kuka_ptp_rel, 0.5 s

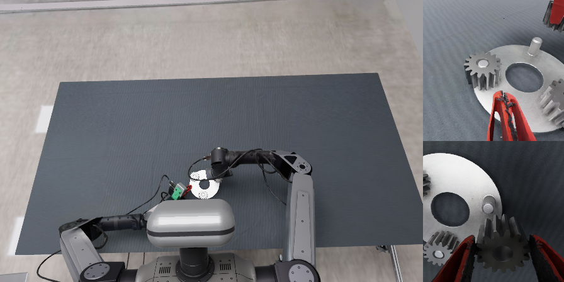R joints 23 159 -72 -19 -90 80, 382 -73 81, 0 0 -100, 16 -99 0, 42. L joints 14 139 -55 117 45 -74, 352 57 41, 66 -64 -40, -69 -73 3, 0. Camera 74 -44 1205, 40 0 -92, -3 -100 -1

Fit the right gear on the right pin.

R: PTP_REL {A1 -0.56, A2 0.31, A3 -0.75, A4 -0.55, A5 0.17, A6 -0.43}
R: GRIP(25.3)
L: PTP_REL {A1 0.61, A2 -0.07, A3 -2.00, A4 4.15, A5 -2.93, A6 -2.28}
